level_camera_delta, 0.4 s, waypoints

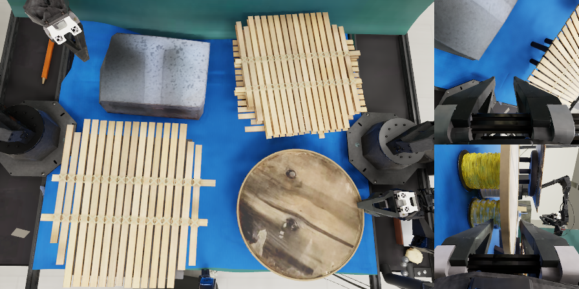R 381 696 14, -99 11 -10, -11 -99 2, 32. L -243 530 313, 33 86 -39, 52 -51 -69, 23. Camera 791, 5 97 23, 100 -5 0

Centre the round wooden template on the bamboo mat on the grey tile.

R498500504502499501468 L387531563540434523515
